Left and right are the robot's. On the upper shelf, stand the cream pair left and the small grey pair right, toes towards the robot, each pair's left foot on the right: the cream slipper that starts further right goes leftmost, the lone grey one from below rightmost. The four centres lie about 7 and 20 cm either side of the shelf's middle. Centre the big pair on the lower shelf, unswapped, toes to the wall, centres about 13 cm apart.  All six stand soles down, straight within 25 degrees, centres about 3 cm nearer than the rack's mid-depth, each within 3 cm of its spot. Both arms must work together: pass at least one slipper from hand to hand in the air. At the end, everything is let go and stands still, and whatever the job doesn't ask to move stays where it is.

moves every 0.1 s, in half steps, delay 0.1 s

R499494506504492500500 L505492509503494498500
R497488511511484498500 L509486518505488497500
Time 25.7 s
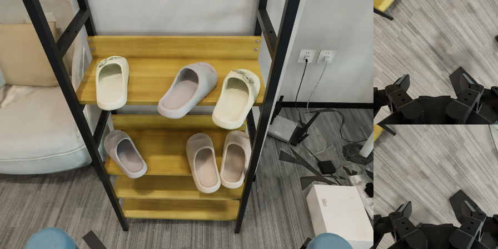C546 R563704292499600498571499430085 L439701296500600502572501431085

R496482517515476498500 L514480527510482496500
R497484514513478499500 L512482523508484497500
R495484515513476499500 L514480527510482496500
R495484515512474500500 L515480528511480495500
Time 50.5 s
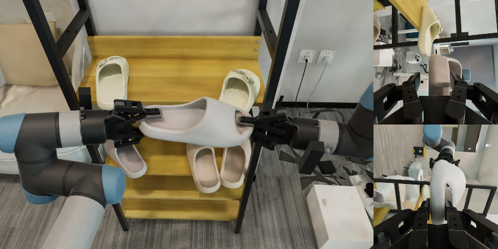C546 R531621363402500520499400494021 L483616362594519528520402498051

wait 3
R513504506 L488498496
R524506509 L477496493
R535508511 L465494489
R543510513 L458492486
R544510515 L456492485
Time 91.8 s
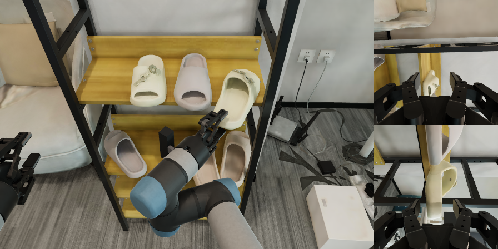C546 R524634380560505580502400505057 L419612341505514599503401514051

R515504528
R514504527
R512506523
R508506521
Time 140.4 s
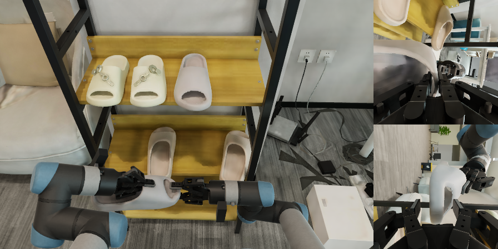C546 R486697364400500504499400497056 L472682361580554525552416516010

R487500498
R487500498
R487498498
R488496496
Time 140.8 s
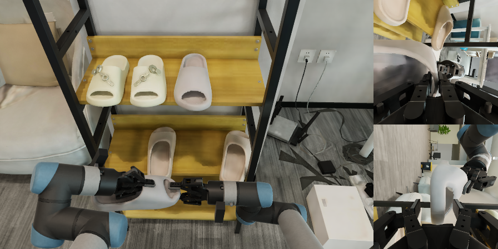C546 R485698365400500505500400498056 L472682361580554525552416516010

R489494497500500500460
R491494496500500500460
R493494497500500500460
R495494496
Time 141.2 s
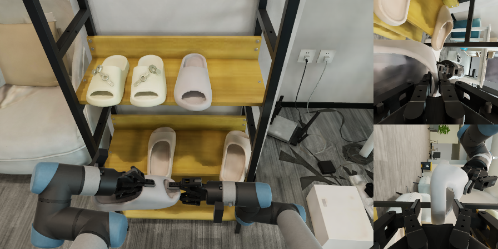C546 R484698365400500505500400498052 L472682361580554525552416516010

R495494496500498500460
R495494496500498500467
R496496498500498500479
R498496497502500499479
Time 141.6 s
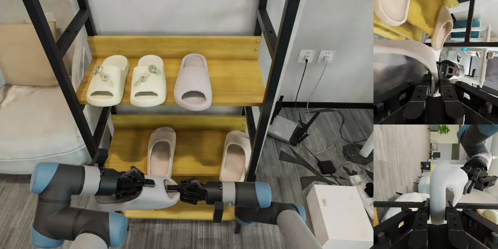C546 R484697365400500505500400498021 L472682361580554525551416516011

R498496497502500499479
R498496497
R498498497
R498498497
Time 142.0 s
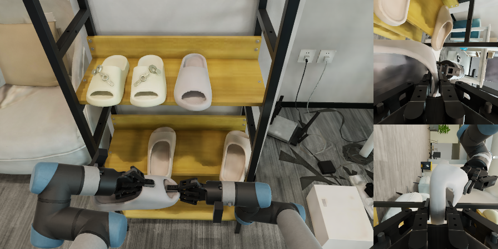C546 R484697365400500506500400499021 L472682361580554526551416516011

hold
hold
hold
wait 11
L500502500500502500528
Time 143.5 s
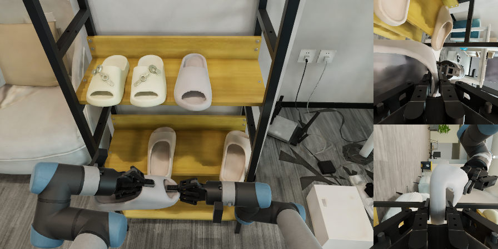C546 R484697364400500506500400499021 L472682361580554526551416516011

L500502500500502500528
L500502500500502500528
L500502500500500500528
L501500502500500500521
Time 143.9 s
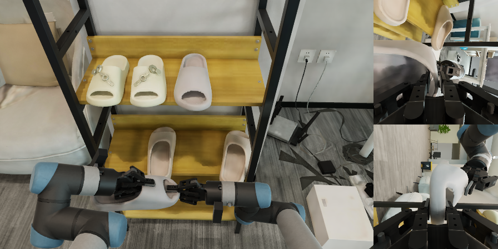C546 R484697364400500505500400498021 L472682361581554525552416515025

L501500502500500500507
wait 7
R510508505 L491492496
R521514508 L481486493
R530520510 L470480490
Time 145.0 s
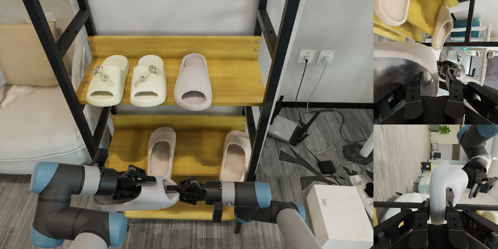C546 R484697364400500505499400497021 L472683361580554525552416515038

R535526511 L464474487
R538528512 L461472486
R539530514 L458470486
R541530513 L458468486
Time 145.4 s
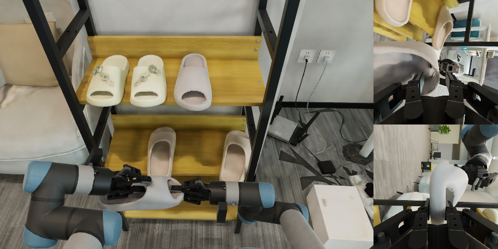C546 R488699365400500505499400498021 L468680360580554525552416516038

R541532513 L458468486
R539518509500512500490 L475480490502496496500
R535506504500524500490 L492490495501492494500
R533494501500540500490 L509502499502486492500
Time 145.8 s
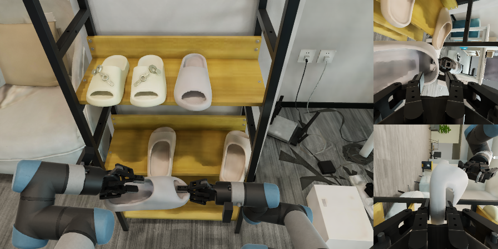C546 R492702367400500507499400498021 L464678358580554525551416516038

R533482496500550500490 L522512501501482490500
R527480495500546500490 L522514501502484492500
R525482494500540500490 L519514500502486492500
R525482491500542500490 L522518501502486492500
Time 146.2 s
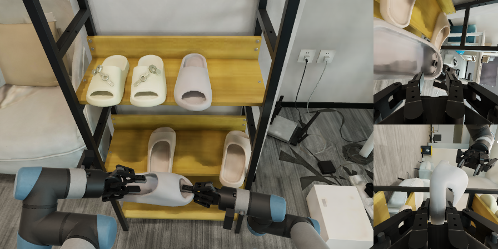C546 R496700367403500524499400498021 L466678359581551531547414518038

R528480492500548500490 L525522503502484492500
R524482492500540500490 L523520502500486493500
R526478493499546498490 L525522503500484493505
R530476491497550495490 L528524504501484490505
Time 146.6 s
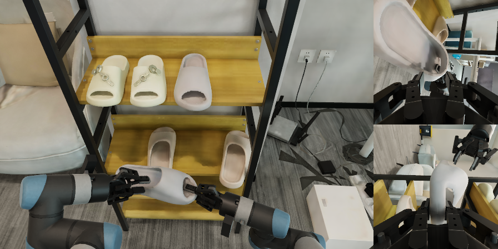C546 R499698366409500541499400498021 L468680359580548536543412520038

R531474490495556491490 L531526504501482490506
R536472490493562488490 L534528505503480489506
R537472487490560487490 L535530507503480489500
R535472485489558486490 L536532506503480489500
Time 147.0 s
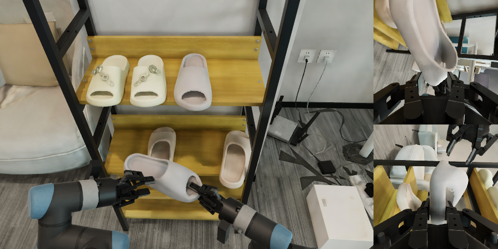C546 R503695366420503560496400500021 L472682360579544542538410522043

R530476484490548487490 L532528506501482490500
R529476482492542491490 L532528506504482491500
R526476481494536494490 L533530508504484491500
R526474481496532498490 L534530510504484491500
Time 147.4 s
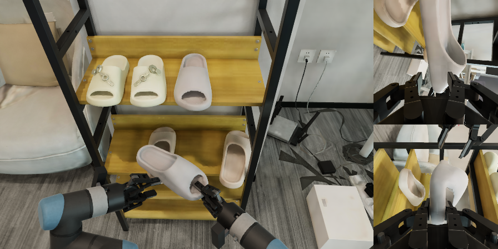C546 R507691364436510576492401506021 L476685361578540549533408524044

R525472480496530498490 L537532510504484491500
R522474482497526499490 L533528508503484493500
R522472482497526499490 L533528508503484493506
R522472482497526499490 L533530508505484492506
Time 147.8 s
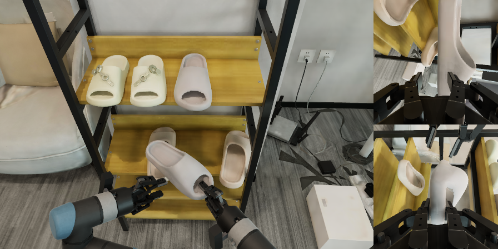C546 R510688363446511584491401508021 L481688362576536554528407524044

R523472481497528499490 L534530510505484492506
R525470480497528499490 L537532510505484492506
R522474482498526501490 L531528509505484492500
R521474480500522500490 L533528508505486492500
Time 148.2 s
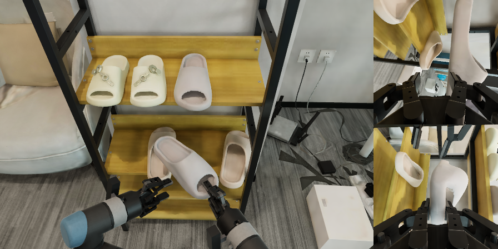C546 R513684361456512589492401510021 L485691364573533560523406523050

R519474481500520500490 L534528510504486495500
R519474481500518500490 L534530510504486495500
R518472480499516498490 L535530511504484495500
R520472478497516499490 L537530510504484495500
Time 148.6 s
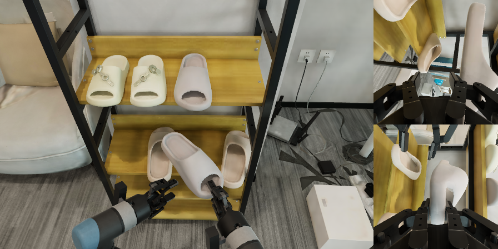C546 R516681359465512593493401511021 L489694365570530565519405523050

R516476481497512499490 L531526509504486495500
R515476482498512501490 L531526509503488498505
R515476482500510500490 L532526511503488498505
R515476482500508500490 L535528511503488498505
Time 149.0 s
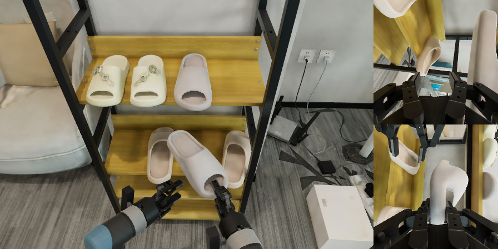C546 R519677357470513595494401512021 L493697366567527570516404522050

R515474479500508500490 L535530511503486498505
R515474479499508498490 L538530512503486498500
R517474478499508498490 L538530512503486498500
R518474480499508498490 L538530512505486497500
